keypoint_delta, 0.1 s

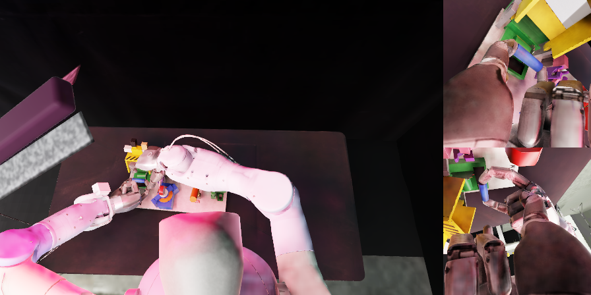R -277 1055 353, -27 95 -14, 66 8 -74, 66, tips -60 -51 201, -57 -130 203, -28 -74 101, -8 -76 93, 11 -84 84. L -325 1130 365, 11 36 93, 99 0 -11, 46, tips -52 68 197, -51 126 197, -28 79 96, -7 80 91, 12 87 82. Camera 1201, 0 91 41, 100 0 0

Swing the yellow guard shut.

R500500500497500504502500497t500500500i500501500r500500500 L499511499451500506542500496r500500500
